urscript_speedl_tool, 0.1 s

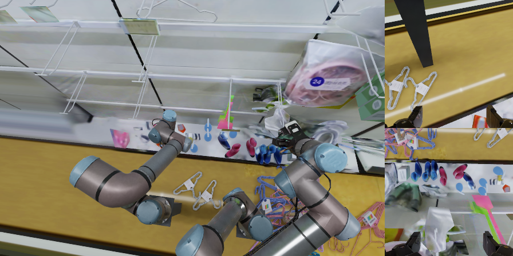R 356 784 251, 6 88 47, -99 0 12, 88. L -259 1156 347, -23 93 -29, -89 -8 44, 88. Camera 1883, -7 92 38, 100 8 0

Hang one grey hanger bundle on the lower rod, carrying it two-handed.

speedl(in_tool([0.000, 0.000, 0.000, 0.00, 0.00, 0.00]), a=5) # right
rq_move(0) # right
speedl(in_tool([-0.216, -0.093, 0.163, -0.04, -0.09, 0.16]), a=5) # left
rq_move(0) # left
